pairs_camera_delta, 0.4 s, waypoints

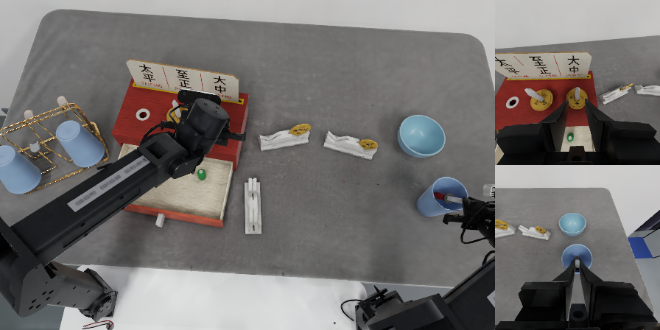R 469 78 745, 4 -40 92, 100 8 -1, 9. L -80 -100 778, 12 -42 90, 99 16 -5, 28. Camera 876, 2 -38 -92

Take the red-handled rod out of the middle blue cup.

R: position x=-8 y=-25 z=-73 rotation rx=-0.9 ry=-1.1 rz=+0.3 grip=-9 | L: position x=+31 y=+15 z=-20 rotation rx=+0.0 ry=+11.3 rz=+16.9 grip=+1
